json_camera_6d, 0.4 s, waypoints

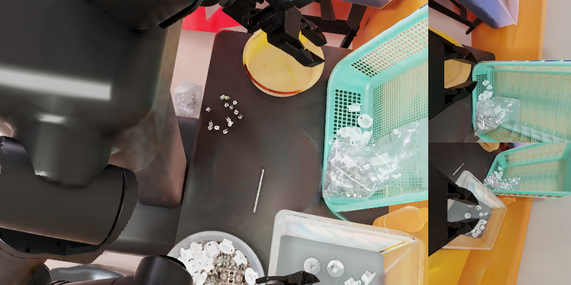R 169 258 702, 73 3 68, 27 90 -33, 37. L 246 -211 976, 78 37 51, -19 91 -37, 48. Camera 990, 0 -32 -95
{"right": {"position": [0.169, 0.258, 0.702], "rotation": [0.625, -0.431, -0.650, 0.274, 0.902, -0.334], "gripper": 0.037}, "left": {"position": [0.246, -0.211, 0.976], "rotation": [0.598, -0.197, -0.777, -0.187, 0.908, -0.375], "gripper": 0.048}}

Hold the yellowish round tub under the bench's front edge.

{"right": {"position": [0.137, 0.136, 0.788], "rotation": [0.586, -0.731, -0.350, 0.661, 0.681, -0.316], "gripper": 0.022}, "left": {"position": [0.179, -0.259, 1.012], "rotation": [0.733, -0.439, -0.520, 0.119, 0.835, -0.537], "gripper": 0.046}}
